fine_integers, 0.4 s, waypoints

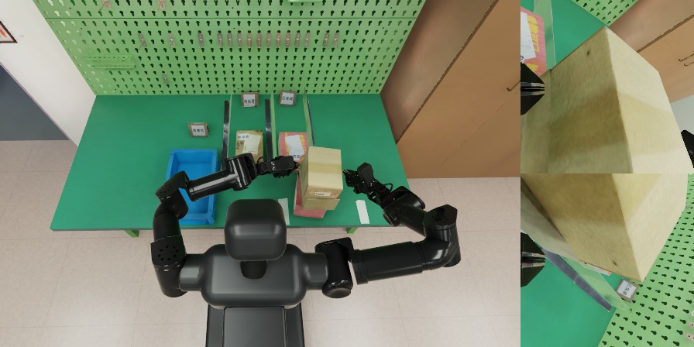R 471 -408 234, 77 40 -50, 55 -81 20, 0. L 496 -181 259, 37 -79 -49, -89 -17 -42, 0. Camera -170 -5 1337, 50 -2 -86, -1 -100 1
47077,-40810,23362,-24475,-9161,-15036,0,49570,-18052,25907,16972,-17927,13770,0

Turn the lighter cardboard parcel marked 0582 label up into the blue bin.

47275,-40608,24711,-24237,-9732,-14981,30,49991,-18528,25525,16852,-18170,13766,0
